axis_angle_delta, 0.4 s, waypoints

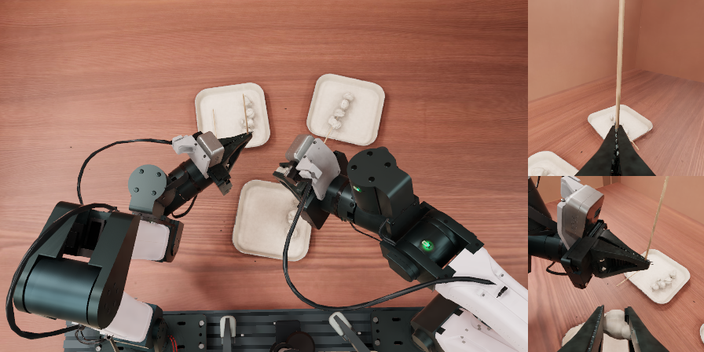R 236 6 240, 50 74 -44, 82 -57 -2, 17. L 319 68 183, 58 -81 5, -81 -58 2, 1. Camera 19 28 894, 31 1 -95, -2 -100 -2

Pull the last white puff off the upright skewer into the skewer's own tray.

right position: -3.7 -1.3 -9.9; rotation: -0.88 0.47 0.00 9.5; gripper: 1.5
left position: -0.8 0.0 -0.5; rotation: 0.54 0.77 0.33 3.3; gripper: 0.0
